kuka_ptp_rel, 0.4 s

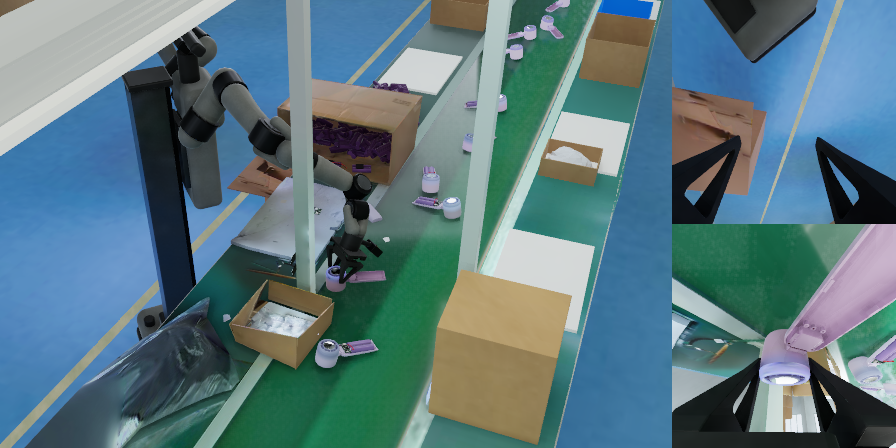R joints -52 76 -69 -73 27 68 -56, 249 -579 68, -41 -6 -91, 11 -99 1, 56. L joints -40 114 -96 -116 -53 -12 -16, 111 421 7, 0 1 -100, -82 57 0, 89. Torso joints 566. Base. Camera -433 -2119 1449, 33 74 -58, 92 -40 0

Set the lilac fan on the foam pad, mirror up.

R: PTP_REL {A1 -1.96, A2 -4.76, A3 0.34, A4 -3.48, A5 2.93, A6 7.50, A7 3.81}
R: GRIP(49.2)
SET_base({forward 0.0, left 0.0, turn_left -0.10})
